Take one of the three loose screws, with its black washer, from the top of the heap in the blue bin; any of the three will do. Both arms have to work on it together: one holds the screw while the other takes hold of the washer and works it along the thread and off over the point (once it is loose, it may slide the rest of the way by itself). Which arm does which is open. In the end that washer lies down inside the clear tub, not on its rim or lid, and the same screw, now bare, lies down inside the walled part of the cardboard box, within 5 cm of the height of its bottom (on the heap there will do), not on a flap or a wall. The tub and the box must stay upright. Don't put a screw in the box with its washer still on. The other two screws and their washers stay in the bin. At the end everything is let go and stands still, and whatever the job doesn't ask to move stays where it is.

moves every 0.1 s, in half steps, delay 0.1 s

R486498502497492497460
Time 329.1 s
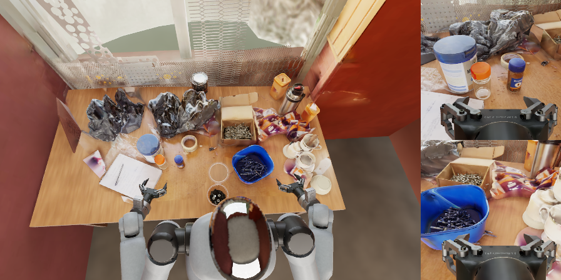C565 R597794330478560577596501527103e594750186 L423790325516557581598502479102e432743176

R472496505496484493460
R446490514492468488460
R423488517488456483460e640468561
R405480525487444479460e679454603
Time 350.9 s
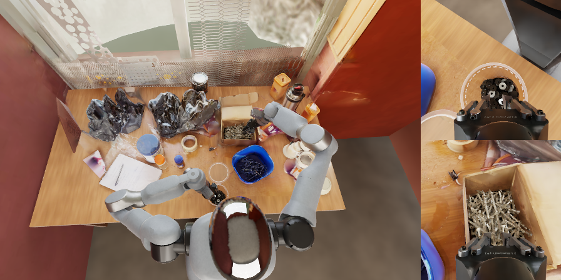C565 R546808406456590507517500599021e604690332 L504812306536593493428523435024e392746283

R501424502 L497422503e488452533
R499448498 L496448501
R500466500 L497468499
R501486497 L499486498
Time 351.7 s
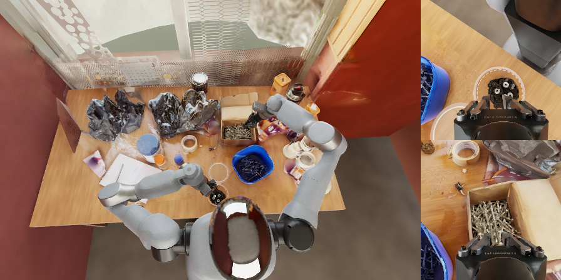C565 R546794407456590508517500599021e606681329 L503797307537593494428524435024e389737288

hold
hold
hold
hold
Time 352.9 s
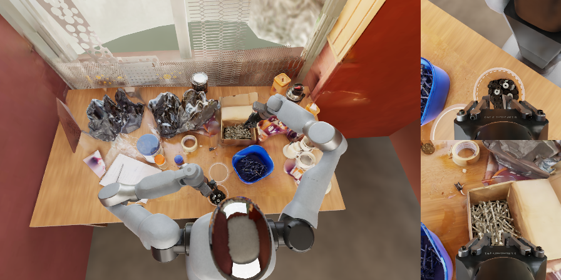C565 R546794407456590508517500599021e607681329 L503797306537593493428524435024e389737288

done
